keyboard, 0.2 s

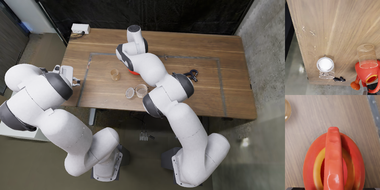R -48 968 683, 0 100 -1, 35 1 94, 54. L -407 913 465, 86 50 9, -11 0 99, 9. Camera 1100, 0 92 38, 100 0 0

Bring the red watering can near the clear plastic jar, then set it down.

R> x1 L> x1
